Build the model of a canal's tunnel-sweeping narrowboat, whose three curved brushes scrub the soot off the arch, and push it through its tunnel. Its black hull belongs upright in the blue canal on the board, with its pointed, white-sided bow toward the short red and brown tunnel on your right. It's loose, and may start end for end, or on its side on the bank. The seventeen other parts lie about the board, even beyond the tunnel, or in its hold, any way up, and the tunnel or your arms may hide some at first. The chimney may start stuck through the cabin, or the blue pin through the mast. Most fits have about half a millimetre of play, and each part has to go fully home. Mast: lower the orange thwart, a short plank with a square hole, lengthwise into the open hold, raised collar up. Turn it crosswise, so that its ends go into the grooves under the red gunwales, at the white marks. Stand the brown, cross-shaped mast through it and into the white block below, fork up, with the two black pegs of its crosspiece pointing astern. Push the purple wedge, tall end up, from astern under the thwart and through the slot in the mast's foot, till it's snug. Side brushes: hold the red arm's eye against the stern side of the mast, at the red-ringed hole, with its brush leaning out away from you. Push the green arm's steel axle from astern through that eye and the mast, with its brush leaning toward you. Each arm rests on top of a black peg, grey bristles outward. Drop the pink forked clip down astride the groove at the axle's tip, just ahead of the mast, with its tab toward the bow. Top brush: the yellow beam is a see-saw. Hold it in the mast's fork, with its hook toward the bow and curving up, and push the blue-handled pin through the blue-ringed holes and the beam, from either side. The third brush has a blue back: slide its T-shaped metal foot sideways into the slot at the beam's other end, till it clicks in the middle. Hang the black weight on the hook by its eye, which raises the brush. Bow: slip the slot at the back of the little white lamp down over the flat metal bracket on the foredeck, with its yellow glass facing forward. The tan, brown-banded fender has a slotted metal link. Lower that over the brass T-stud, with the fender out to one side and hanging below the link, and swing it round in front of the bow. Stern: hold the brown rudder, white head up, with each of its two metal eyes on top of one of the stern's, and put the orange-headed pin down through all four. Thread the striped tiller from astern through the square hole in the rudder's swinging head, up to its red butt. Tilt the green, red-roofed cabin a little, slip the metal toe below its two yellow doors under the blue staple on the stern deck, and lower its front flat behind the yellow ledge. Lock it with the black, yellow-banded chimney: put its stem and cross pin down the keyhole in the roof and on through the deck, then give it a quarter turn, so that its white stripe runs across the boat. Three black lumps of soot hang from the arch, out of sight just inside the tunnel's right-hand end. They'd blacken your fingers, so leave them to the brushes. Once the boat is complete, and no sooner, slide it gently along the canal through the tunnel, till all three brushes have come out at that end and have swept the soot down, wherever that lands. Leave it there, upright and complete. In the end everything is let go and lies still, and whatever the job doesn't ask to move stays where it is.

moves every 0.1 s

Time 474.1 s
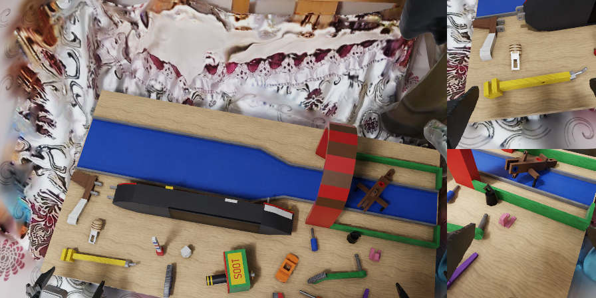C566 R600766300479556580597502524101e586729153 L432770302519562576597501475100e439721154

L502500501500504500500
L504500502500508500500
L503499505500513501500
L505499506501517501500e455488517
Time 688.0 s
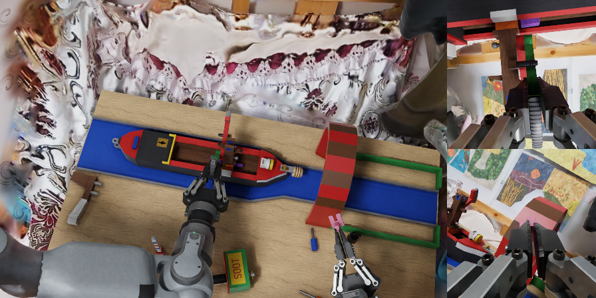C566 R555742318473481594588456517007e626727176 L501762359517532593402498518010e407694288

R464466507513491489494e495517513
R465466508513491489494
R463465508513491488494
R463465507514492488494
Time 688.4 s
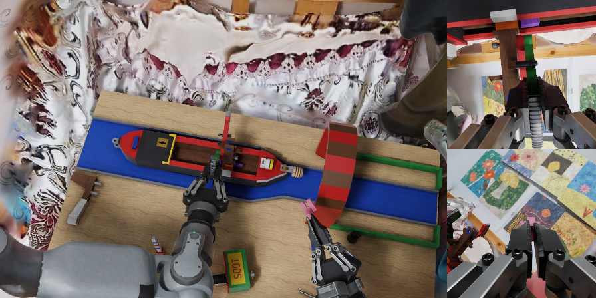C566 R540728320457470585577439517007e625734183 L501762359517532593402498518010e407694288

R462465507514492488494
R463467507514493488494
R463465507514493488493e492522528
R464467507513493488493e492521530
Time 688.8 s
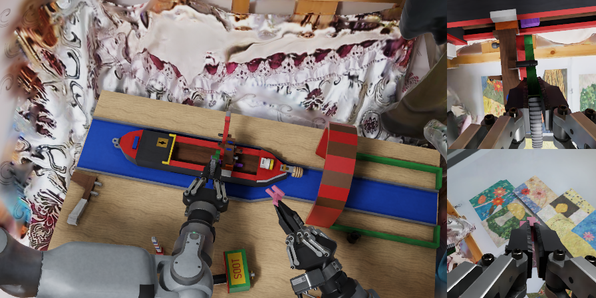C566 R524716322442463573563423512007e623741194 L501762359517532593402498518010e407694288

R466466507514494488493
R466467507515495487493
R466468507515495487493
R467469506514495487493
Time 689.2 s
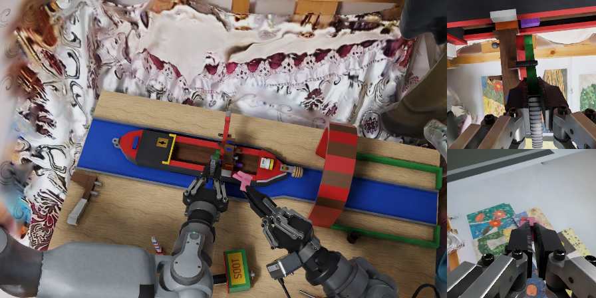C566 R510704324429462560547412499007e621748210 L501762359517532593402498518010e407694288

R469470506514496487493
R471471505515496487493
R473473505515496487493
R475477505514497486493
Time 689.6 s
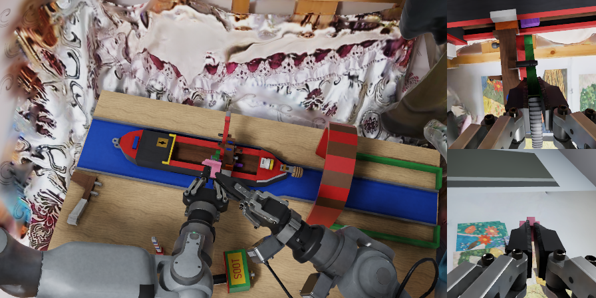C566 R498693326419465548530406482007e619750228 L501762359517532593402498518010e407694288

R476478505514497486493
R482481503512497489493
R487486503510498491493e495497527
R495494504507498492493e500495520
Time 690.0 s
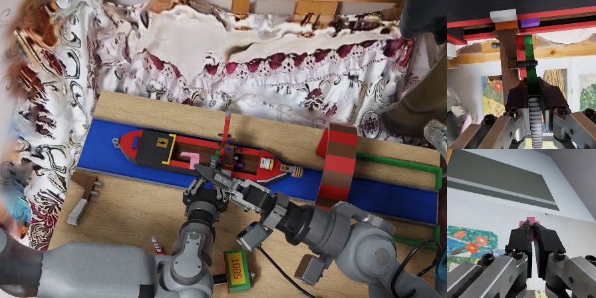C566 R491687326413471539517407468007e619748242 L501762359517532593402498518010e407694288

R501496505506497492493
R506501510507496488493
R508502512509494485493
R511505516510494485493
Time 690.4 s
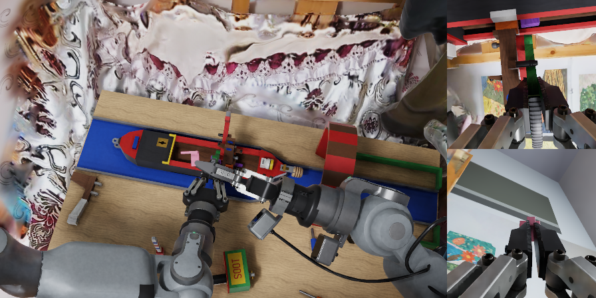C566 R492688328406483529504409458007e623740251 L501762359517532593402498518010e407694288

R512508518510495485493
R512513519510495484493e523461527
R512515518510494484493e524458526
R513521520510494484493
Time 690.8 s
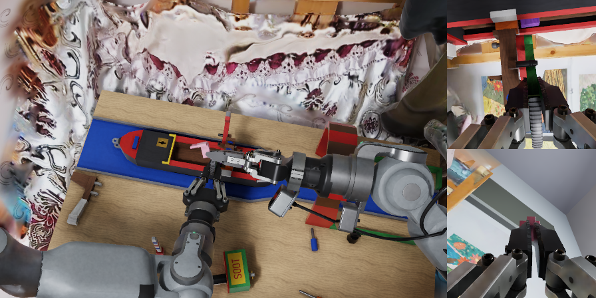C566 R497694334402501518489418444007e631726262 L501762359517532593402498518010e407694288

R512523520509494484493
R513525521509494485493e525437523
R514528521510494483493e522433521
R514533521509494483493
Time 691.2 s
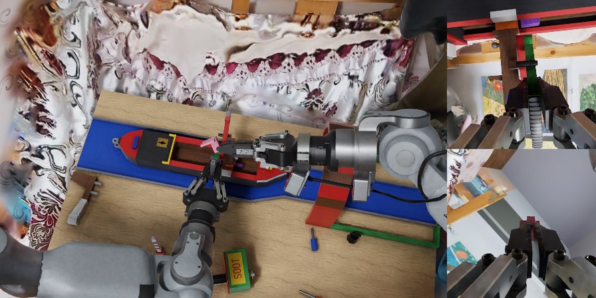C566 R501704340402520509479430431007e637707270 L501762359517532593402498518010e407694288

R513532520509494484493
R510521514505497490493e503467511
R509520513505497491493e499475510
R510528514507495487493
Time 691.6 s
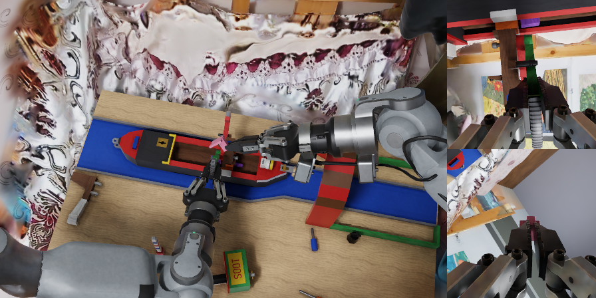C566 R505714346406535505474442423007e637694276 L501762359517532593402498518010e407694288

R508522513505497490493
R506521512505497491493
R508530513507495488493e493478513
R506523510505496491493e495475511
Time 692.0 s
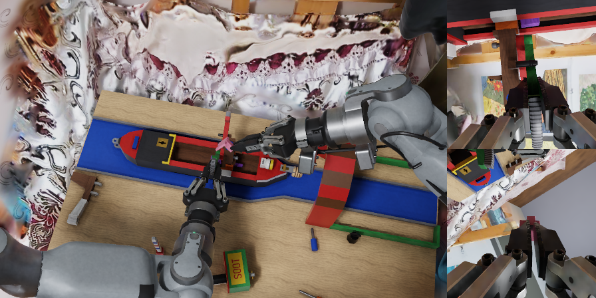C566 R507725350412548503471453417007e634689280 L501762359517532593402498518010e407694288

R506524511506496490493
R505531512508495487493
R502524509506496491493
R500524507506496491493e490479511
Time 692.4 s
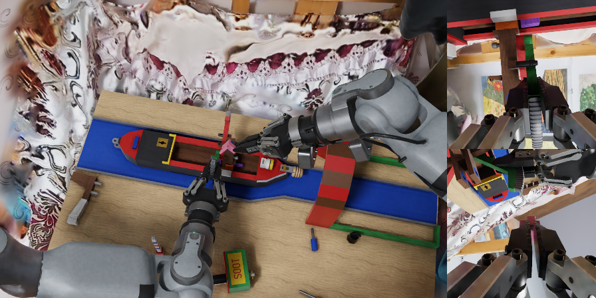C566 R509735353420559503471465411007e631683285 L501762359517532593402498518010e407694288

R500532508508495488493e487475514
R500525505506496490493
R503526503505496490493
R504532503507495488493
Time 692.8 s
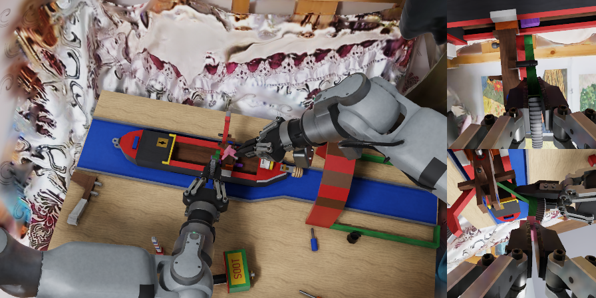C566 R509747355430571504473479406007e626677289 L501762359517532593402498518010e407694288

R500527499506496491493e489484509
R505525500506496492493e491481507
R511527503506495490493
R509527503505496490493
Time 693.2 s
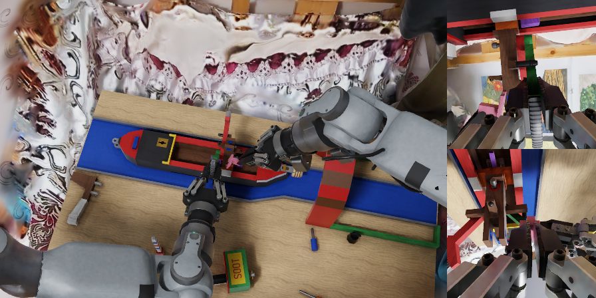C566 R512758356439579507477490403007e622672292 L501762359517532593402498518010e407694288

R507520505504497493493
R506515506504498495493
R505513507503499496493e491487506
R504511505502499496493e489485506
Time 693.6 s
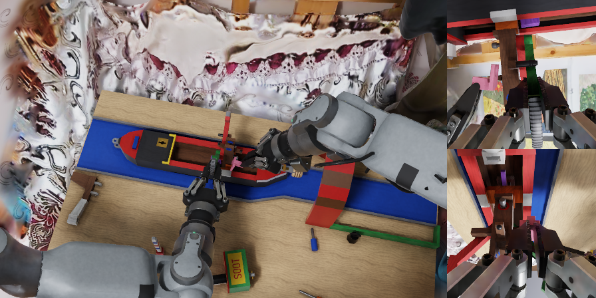C566 R514764357444583509480496402007e620670294 L501762359517532593402498518010e407694288

R505507505502499496493
R503505505
R501506504501499499493
R501507503
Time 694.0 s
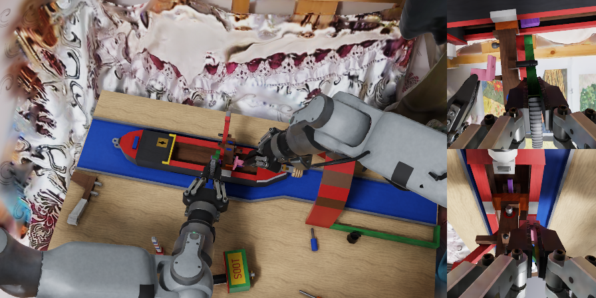C566 R515766359447584509481499402007e617668295 L501762359517532593402498518010e407694288

R501508501e494493503
R501507501501500499493e494492503
R502505503
R500502501
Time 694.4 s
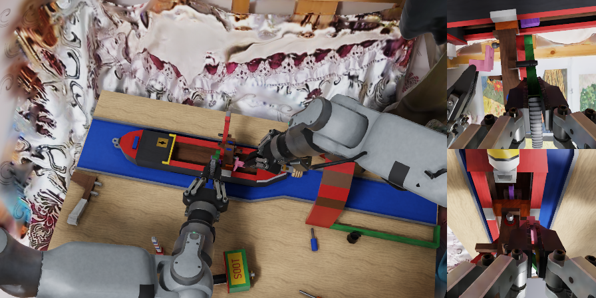C566 R515768359447584510481499402007e616667295 L501762359517532593402498518010e407694288

hold
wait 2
R500500504
R500500506
R501500508
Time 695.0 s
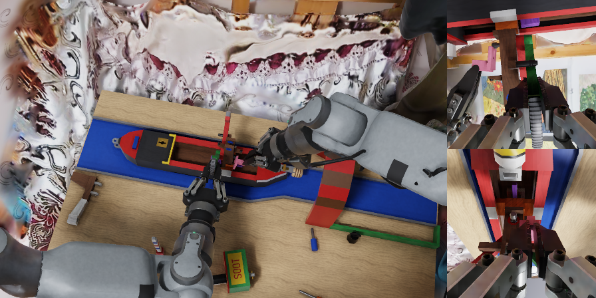C566 R515768361447584510481500402007e615667296 L501762359517532593402498518010e407694288

R501501508
R501501508
R500501507500500501493
R500500507
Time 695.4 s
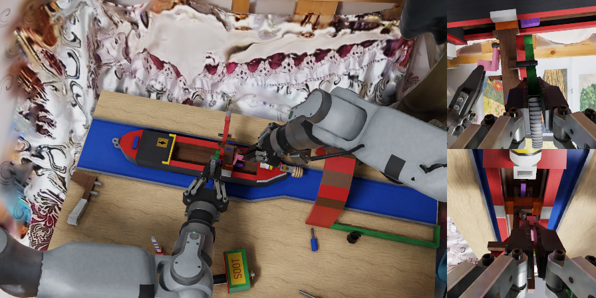C566 R515768363447584510481500402007e614667297 L501762359517532593402498518010e407694288

R501500507e495495502
R500500506e495494502
R501500504
hold
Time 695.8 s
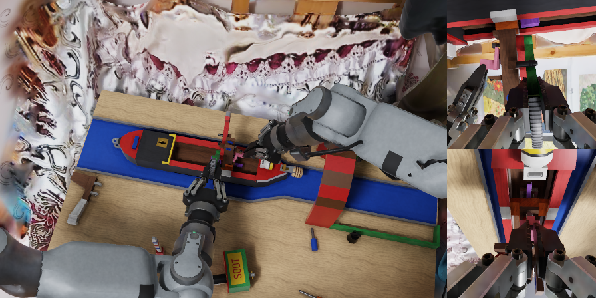C566 R515769365447584510481500402007e612666298 L501762359517532593402498518010e407694288

hold
hold
R499501501500500499493
R497503501500501496493
R498503500499501497493
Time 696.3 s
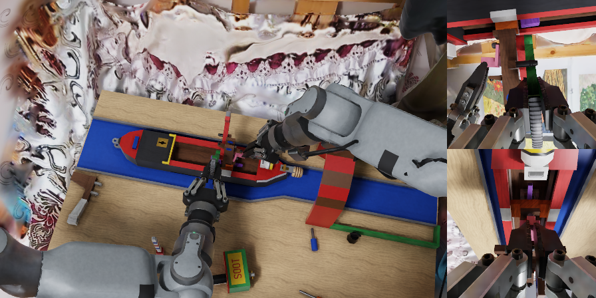C566 R514769365449585510480500402007e611666298 L501762359517532593402498518010e407694288

R498502500499500497493
R499503500499500497493
R499503500499500496493
R499502500499500496493e486488505
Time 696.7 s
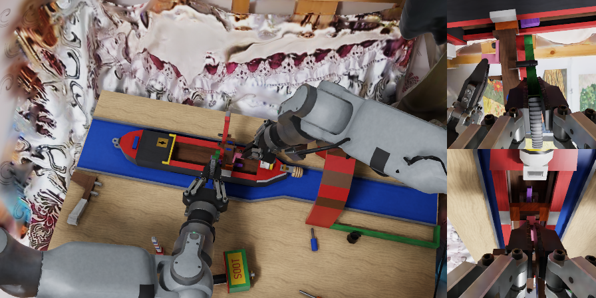C566 R514771365453588509480499402007e607664300 L501762359517532593402498518010e407694288

R499502501500500496493e484486505
R500502501500499495493
R500502500499499496493
R499502501499500496493
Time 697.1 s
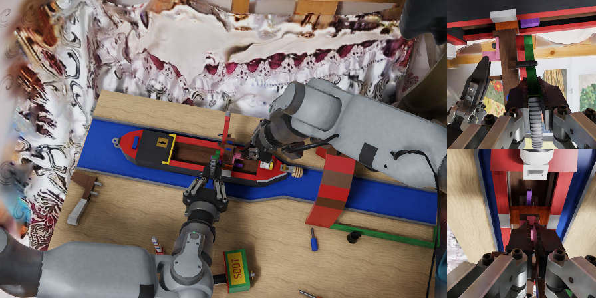C566 R514771365458591508481500402007e602660301 L501762359517532593402498518010e407694288

R500502501
R500501500e493492501
Re495493501
hold
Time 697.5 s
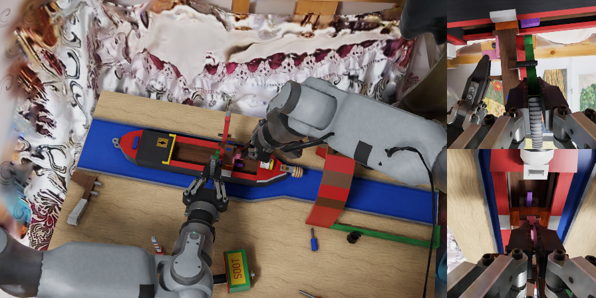C566 R514772365460591508481500402007e600659302 L501762359517532593402498518010e407694288

hold
hold
R500501500500500500514 L500500500500500500514
R500501500500500500514 L500500500500500500513
R500501500500500500512 L500500500500500500511
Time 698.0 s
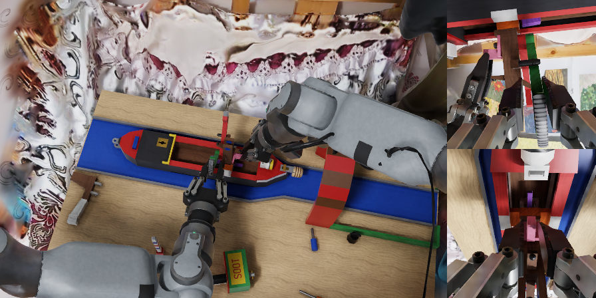C566 R514772365460591508480500402018e600659302 L501762359517532593402498519020e407694288

hold
hold
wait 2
R502496500 L499499496
R503492499 L498497492
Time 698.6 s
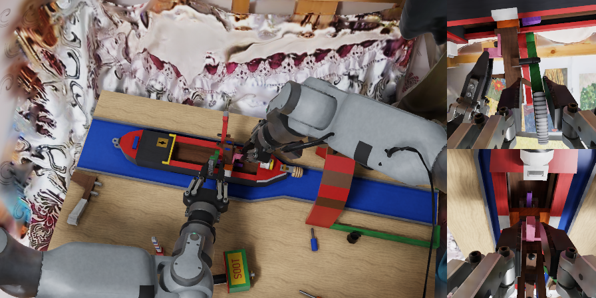C566 R514771365460591508481500402020e600658302 L502761358517532593402498519021e407694288

R505487499 L497497488
R506487499 L496497489
R505489500e499486496 L496498490
R504492500e497487497 L497498492e494505493
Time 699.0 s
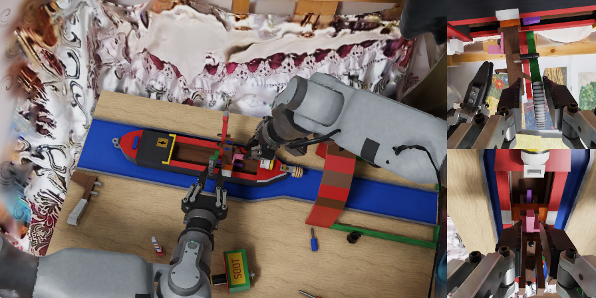C566 R516767365460591508480500402020e601655300 L501760354517532593402498519021e406694286

R503494500 L497499495e495506493
R502495499 L498500495
R502494499 L498499495
R504493499 L498499494
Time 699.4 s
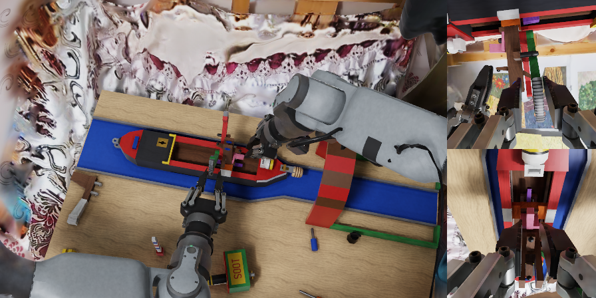C566 R517765365460591508481500402020e601652300 L501759352517532593402498519021e404695285

R504493499 L497499494
R503496499e498492498 L497500496
R501498500e496493499 L498502498e497504496
L498502499e498504496
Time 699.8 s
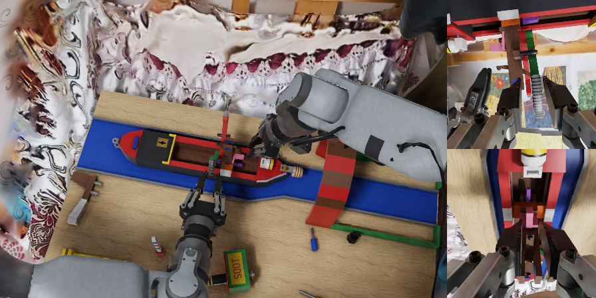C566 R517764364460591508481500402020e601650299 L500759351517532593402498519021e404696284

L498501499
R501498501
R500498501
hold
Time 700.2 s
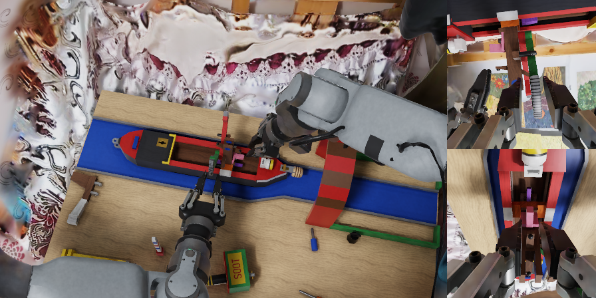C566 R517764365460591508481500402020e601650299 L500759351517532593402498519021e403696283

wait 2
R500493500500501501500 L498501497497497498500
R500487501500501502500 L495502493494495496500
R491477504501504508500 L492501490492493494500
R481471505501507513500 L487501489490491492500
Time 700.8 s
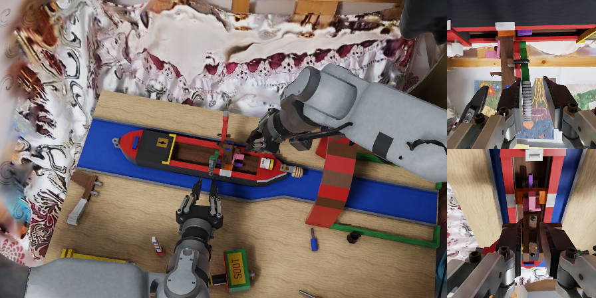C566 R515757366453588510476499403020e604649297 L497760348512540591401506510021e402696282

R484477504501506511500 L490500492492493494500
R484477504501506511500 L486499494493493494500e489501488
R483472506501508513500e513499492 L480501493491491493500e486499483
R487477505501506510500e509497494 L484500495493492494500
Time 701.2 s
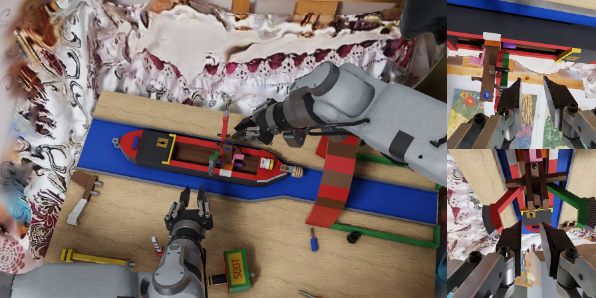C566 R509747369441579517466495406020e610650294 L490761345506550586401515497021e398695277

R491476506501506509500 L484498495493493494500
R491470509501509512500 L477502492490491492500
R493475508501507509500 L481498496493492494500
R494476506501507509507 L481497496493493494500
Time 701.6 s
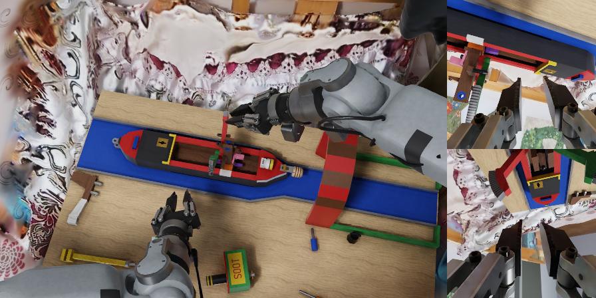C566 R506737372433570525457491410021e615650292 L483763341502561579404523484021e393693271

R495470509500509512507 L476499492491491493500
R498476508500507509506 L479497496494492495500
R500477508500508509510 L481497494494493494500
R501471510500511511509 L475500490491491492500
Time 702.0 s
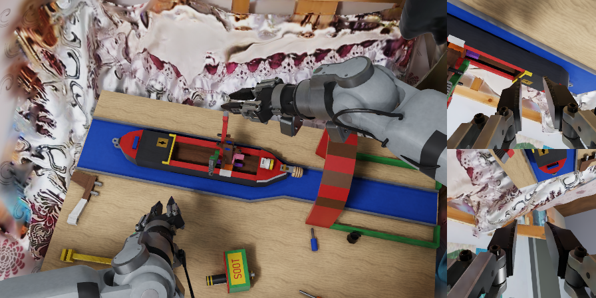C566 R506726377427559534447483417031e620652289 L474764337499570571409529470021e387689262

R503477509500508509506 L478498494493493495500
R503477507500507509509e514511493 L479498495493493495500
R507473511499511511508e516513491 L474501490491490493500
R506479508499508508506 L477498495494492495500
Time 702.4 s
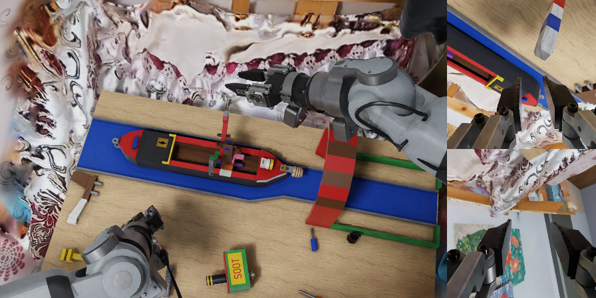C566 R508715382425550544439475425041e626655285 L465764332498579562416533456021e383685251

R507479507499508508510 L478499495494493495500
R513475511498511510509 L473502490491491493500
R511481509499508508506 L476500495493492495500
R512482508499508508509 L477500496493492495500
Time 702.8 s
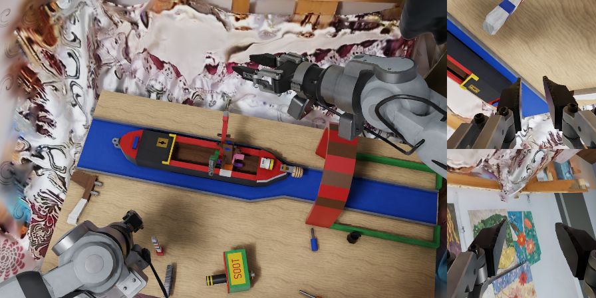C566 R513707386426542553433466434050e630657282 L457766328500586552424534444021e380682242

R517479510497512510508 L474502491490490493500
R515483508498509507506 L477500496494492495500
R514484505498508507510e510510491 L478500497494492495500
R521480508497512510509e513512489 L476504489490490493500
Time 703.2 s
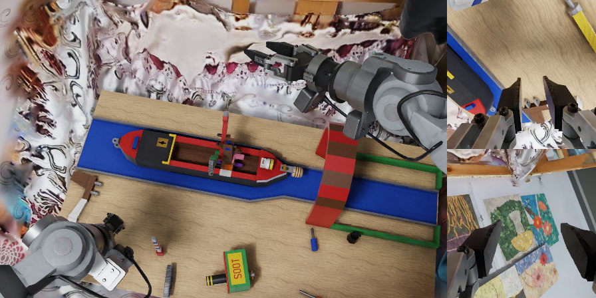C566 R520699390431536563429455446061e634659278 L449767323503591540435533432021e379679234

R517485506498509508506 L478502496493492496500
R516488504497508507509 L479503496493492495500
R524486507496511509508 L478505491490490492500
R520488506498508507506 L479503496493492496500
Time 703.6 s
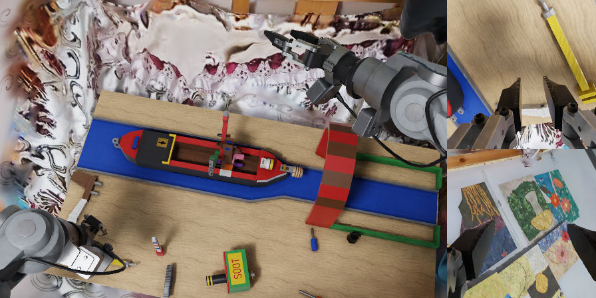C566 R529694394436531571428445459071e639661274 L441769319507595529446529421021e378678228

R520490503497508507509 L481504497493492496500
R527490504494511510508 L483506492490490492500
R521492503496508507506 L482505496493492495500
R520493502496508507509 L484506496492492496500
